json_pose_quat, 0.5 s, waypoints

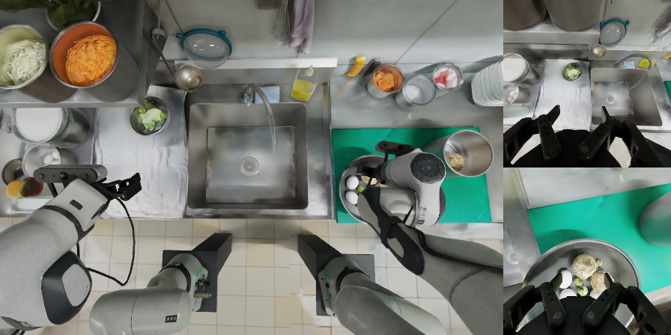R 381 -410 127, 4 -15 -99, -22 -97 13, 88. L 350 367 410, 50 -1 -87, 0 -100 1, 88. Camera 299 0 1018, 12 5 -99, 1 -100 -5
{"right": {"position": [0.381, -0.410, 0.127], "rotation": [0.070, 0.991, -0.106, 0.028], "gripper": 0.088}, "left": {"position": [0.350, 0.367, 0.410], "rotation": [0.007, 0.967, 0.002, 0.256], "gripper": 0.088}}

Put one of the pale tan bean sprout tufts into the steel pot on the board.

{"right": {"position": [0.382, -0.419, 0.065], "rotation": [0.075, 0.992, -0.104, 0.009]}}
